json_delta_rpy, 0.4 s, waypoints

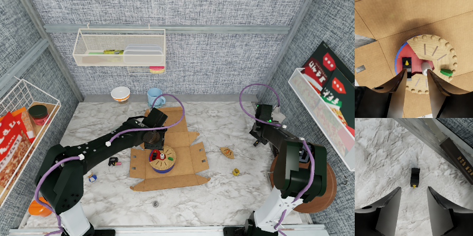R 415 -456 83, 43 -56 -71, -79 -61 0, 40. L 344 58 113, 47 -15 -87, -16 -98 9, 31. Camera -76 -17 806, 65 -2 -76, -2 -100 1

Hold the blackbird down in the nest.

{"right": {"position": {"x": 0.0, "y": 0.0, "z": 0.1}, "rotation": {"roll": -0.1, "pitch": 0.1, "yaw": 0.1}}, "left": {"position": {"x": -9.6, "y": -14.2, "z": -2.3}, "rotation": {"roll": -2.9, "pitch": 8.2, "yaw": 3.6}, "grip": 0.38}}
